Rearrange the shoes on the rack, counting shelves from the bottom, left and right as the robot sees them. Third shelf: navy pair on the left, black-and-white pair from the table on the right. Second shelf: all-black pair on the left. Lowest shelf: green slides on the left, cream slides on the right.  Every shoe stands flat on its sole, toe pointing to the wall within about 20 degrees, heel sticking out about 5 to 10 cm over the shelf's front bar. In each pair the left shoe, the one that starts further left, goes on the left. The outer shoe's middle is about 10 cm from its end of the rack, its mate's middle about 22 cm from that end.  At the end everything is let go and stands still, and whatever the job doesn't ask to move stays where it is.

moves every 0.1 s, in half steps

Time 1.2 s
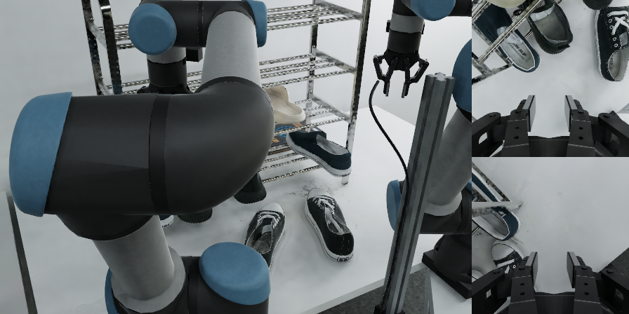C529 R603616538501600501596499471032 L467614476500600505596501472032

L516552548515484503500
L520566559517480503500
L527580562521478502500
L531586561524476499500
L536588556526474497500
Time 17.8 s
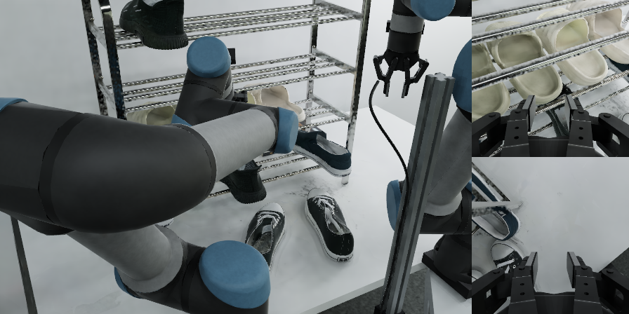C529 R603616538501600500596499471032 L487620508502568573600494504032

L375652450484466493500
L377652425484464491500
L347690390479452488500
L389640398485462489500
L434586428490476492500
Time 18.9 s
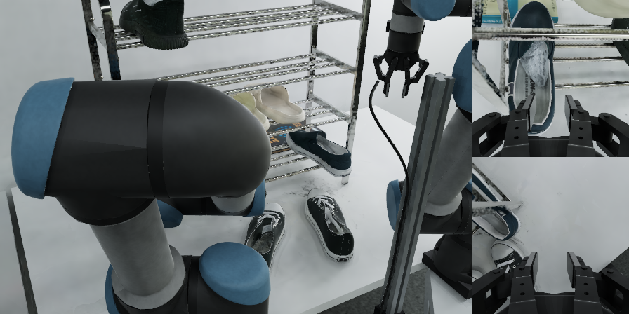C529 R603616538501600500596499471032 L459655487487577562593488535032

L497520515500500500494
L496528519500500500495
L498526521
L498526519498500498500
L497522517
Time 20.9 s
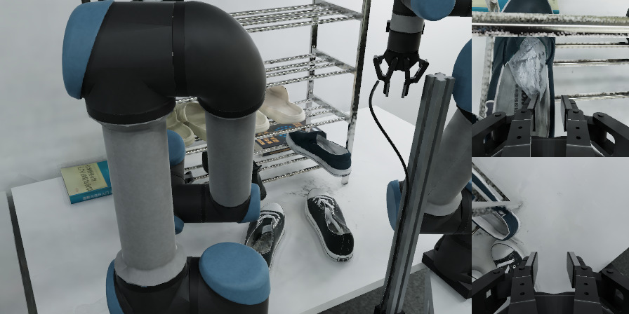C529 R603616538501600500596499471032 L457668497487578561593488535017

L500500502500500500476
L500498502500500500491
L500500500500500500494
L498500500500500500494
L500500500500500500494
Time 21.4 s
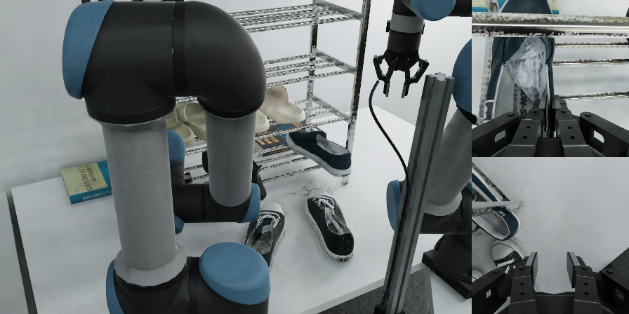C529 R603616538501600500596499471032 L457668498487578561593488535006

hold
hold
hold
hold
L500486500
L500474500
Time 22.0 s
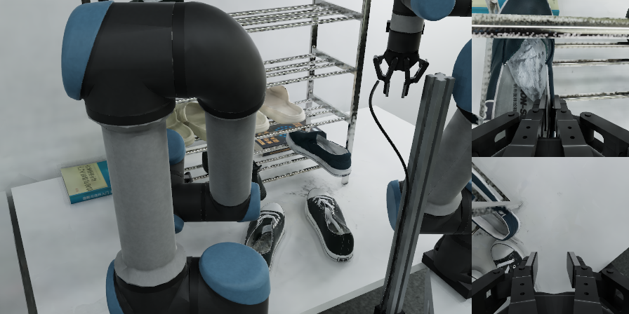C529 R603616538501600500596499471032 L457667497487578561593488535006

L500476500
L500488502
L500496502
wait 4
L504496499
L513494495499504496494
L528488486496510493494
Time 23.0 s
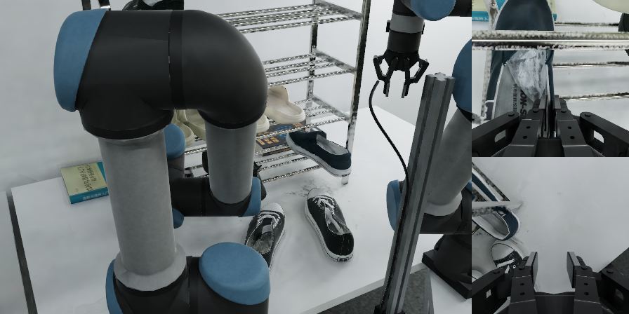C529 R603616538501600500596499471032 L458664497489579561593487534006

L541484473491516487494
L556476462489518484494
L566470452488522480494
L574466440487524478494
L577464429489526476494
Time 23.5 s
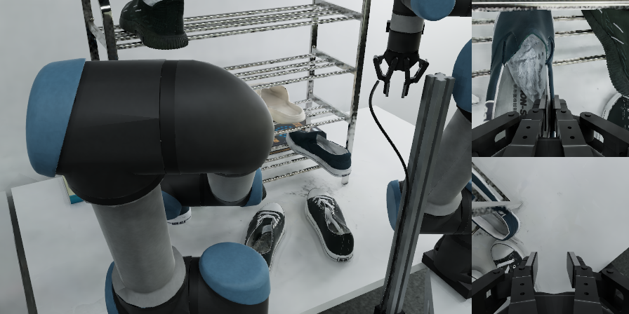C529 R603616538501600500596499471032 L470660488507584554595478522006

L578462421489524476494
L579462415489524474494
L574464412489522476494
L570466412489522476494
L559468421492518479494
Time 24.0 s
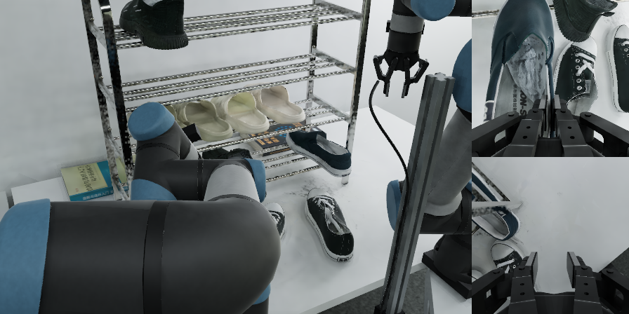C529 R603616538501600500596499471032 L488651467534584542591459507006

L549474431492516481494
L536480446495510487494
L524488467496506491494
L511494485
L504498497
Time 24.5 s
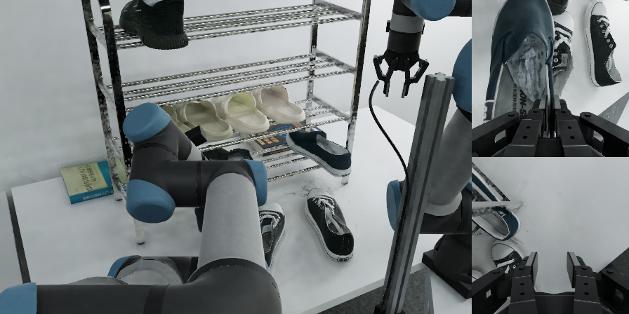C529 R603616538501600500596499471032 L495648458544582536588452503006

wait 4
L501492504500502502494
L505466515503504505494
L511430533504508509494
L517390545507510513494
L525358552508514517494
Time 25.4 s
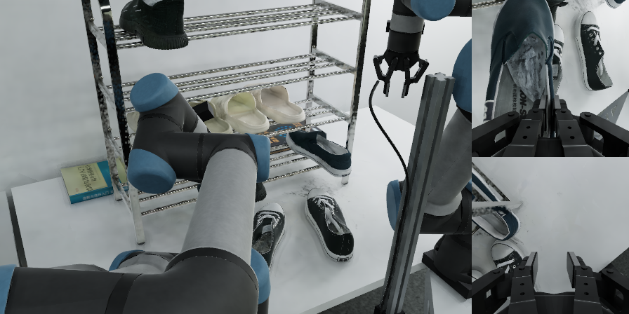C529 R603616538501600500596499471032 L497634464541584537590457497006

L535332552512514520494
L542314547514516520494
L544300538518516519494
L542296524520516516494
L539300512521514514494
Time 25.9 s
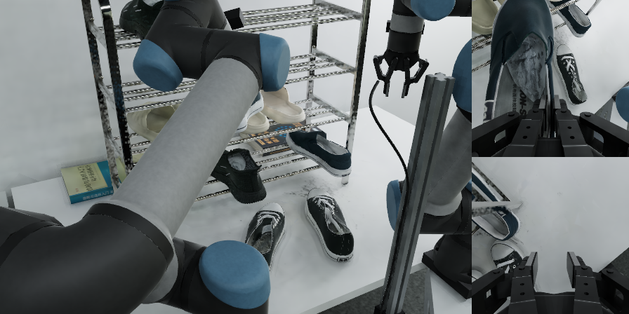C529 R603616538501600500596499471032 L506590472533584543594472481006

L531314502520512510494
L524332497518510507494
L515362493515508505494
L509396492513506503494
L505436495509504502494
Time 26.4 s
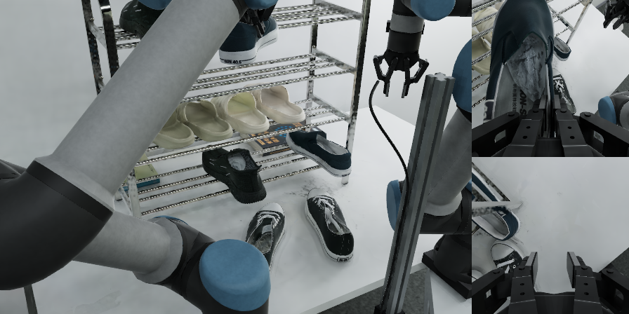C529 R603616538501600500596499471032 L510558471533579552594479472006

L502472500
L502496502
hold
hold
hold
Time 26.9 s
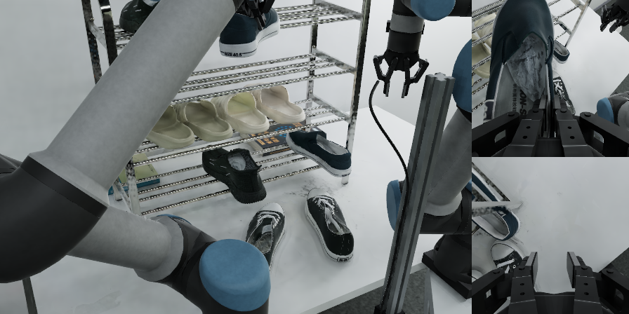C529 R603616538501600500596499471032 L510555471533578552594480471006

hold
L499500523500492502494
L491494577498470502494
L473492648501440504494
L449496702503418505494
L425506715506412507494
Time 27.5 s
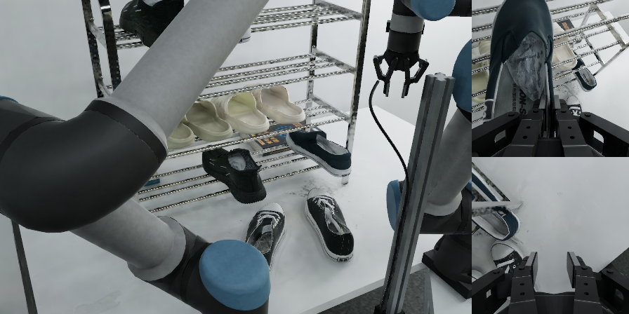C529 R603616538501600500596499471032 L504555497509579561598483507006

L416514691505422505494
L433514630505446503494
L465508560504474501494
L491500514502494500494
hold
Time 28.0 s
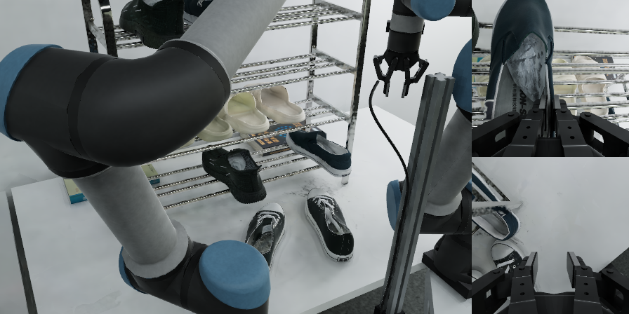C529 R603616538501600500596499471032 L494557518489577563592484536006

hold
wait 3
L502508500
L502518500504502499494
L502518500504502499515
L500508500502500500515
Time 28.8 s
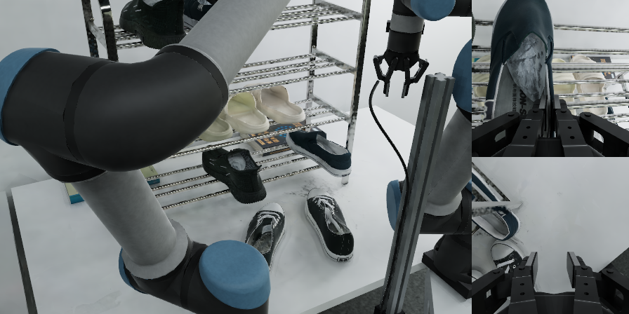C529 R603616538501600500596499471032 L494559519490576564592483535011

L500500498500500500515
hold
hold
L502504500
L502504500
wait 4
L504472479
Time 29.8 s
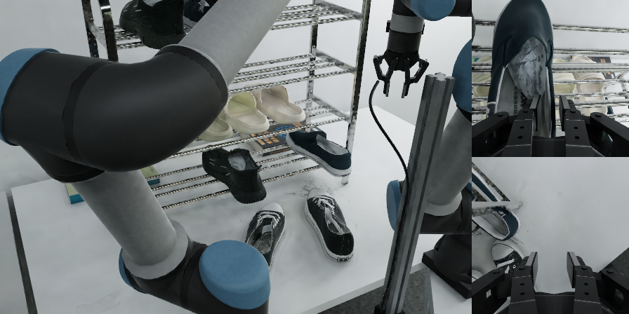C529 R603616538501600500596499471032 L494559518490576564592483535021

L506442458
L508416441
L509414443
L505442464
L501472484
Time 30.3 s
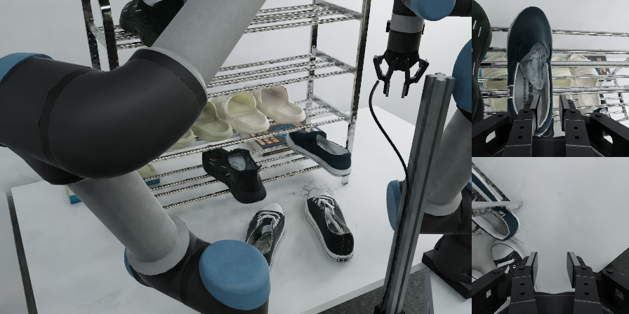C529 R603616538501600500596499471032 L496545508490576564592483535020

L498496498
L500496500
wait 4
R491504494504496497500
R469516478512488489500
R442526457527478482500
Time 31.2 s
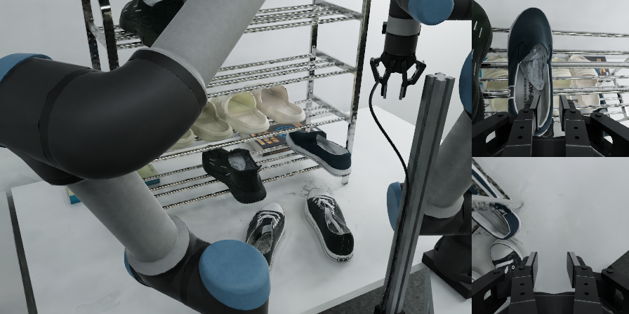C529 R599618536505600505597496475032 L496545508490576564592483535020

R429532441537474480500
R433528440540476484500
R452518455529484490500
R477508478514492497500
R495502495
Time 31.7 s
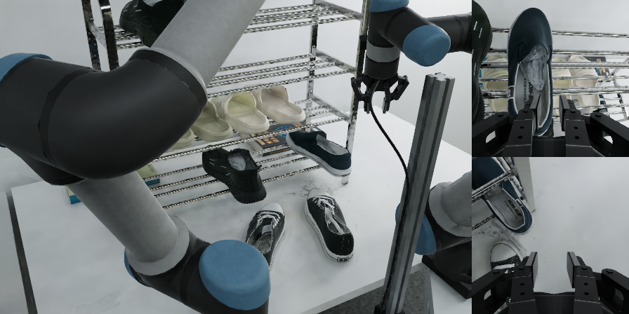C529 R588622526512596527599492488032 L496544508490576564592483535020

hold
hold
hold
R493502504502498498500
R467506517503492495500
R428514535507482493500
